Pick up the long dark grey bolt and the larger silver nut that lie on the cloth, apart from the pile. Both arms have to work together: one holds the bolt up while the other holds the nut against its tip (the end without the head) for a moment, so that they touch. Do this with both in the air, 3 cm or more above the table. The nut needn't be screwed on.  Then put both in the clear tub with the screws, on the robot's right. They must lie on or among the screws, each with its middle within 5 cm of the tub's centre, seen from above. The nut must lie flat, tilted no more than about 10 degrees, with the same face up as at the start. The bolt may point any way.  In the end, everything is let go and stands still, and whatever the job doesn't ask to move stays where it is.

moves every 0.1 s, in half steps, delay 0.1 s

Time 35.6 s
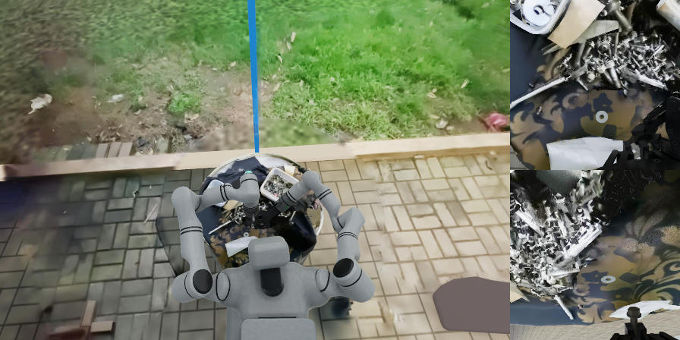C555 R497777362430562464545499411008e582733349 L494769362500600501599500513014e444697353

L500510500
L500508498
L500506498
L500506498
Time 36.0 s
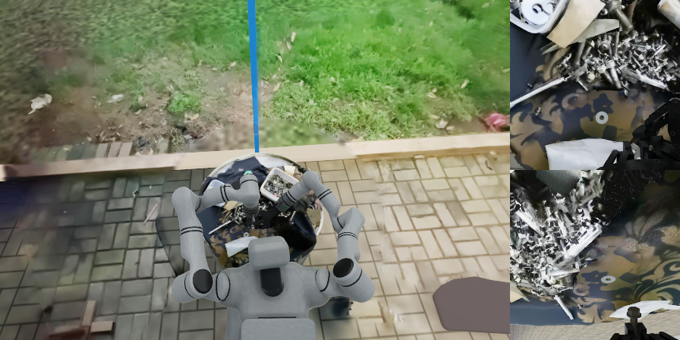C555 R497777362430562464545499411008e582733349 L494770362500600501599500513014e444698354

L500508500
L498508500
L500500500
L500500500
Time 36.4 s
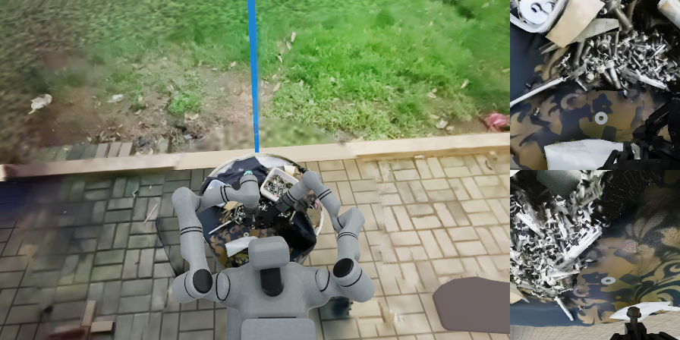C555 R497777362430562464545499411008e582733349 L495770362501600501599499513014e444698354

hold
hold
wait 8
R509496516504506494494 L496490498
R518494535509512488494 L492478498
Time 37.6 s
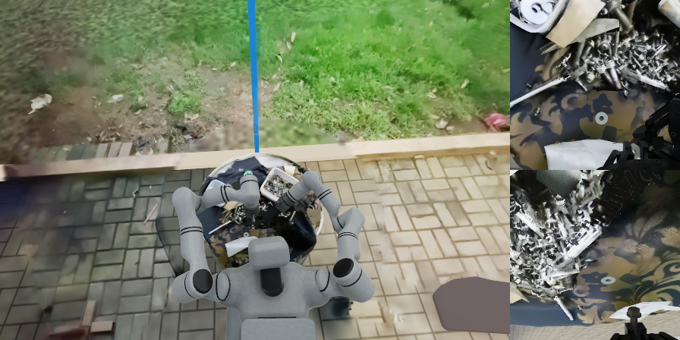C555 R497777362431563465544498410008e583732349 L495770362500600501599500513014e444698354

R531494558517516479494 L494482500
R541498568519520473494 L500492506502502500490
R528500547515512481494 L502498504
R530502547513514481494 L504498508504504498490
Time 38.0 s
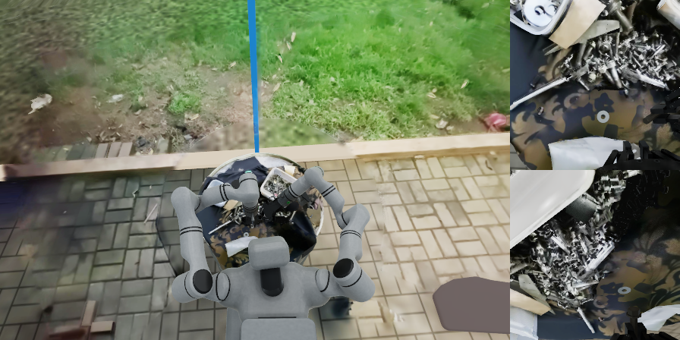C555 R502775373436574479534502406008e586727351 L494768362500600501599500512014e443696353

R537500560515520475494 L505500512504506498490
R530498549515514481494 L504500510
R530498549515512481494 L503500514504504498490
R539500560515518475494 L507500518506508498490
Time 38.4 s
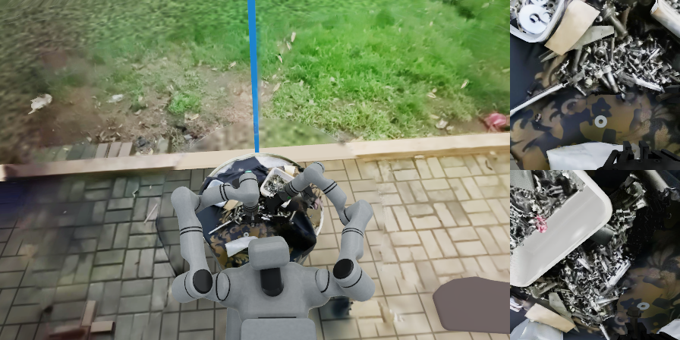C555 R507774381444583491524505403008e587722353 L495768364501600503600499508014e444696353

R532496550515514481494 L505500514504506500490
R532496550513512483494 L505500514504506500490
R539498562515516479494 L509500520508510498490
R535496558513514481494 L507500516506508498490
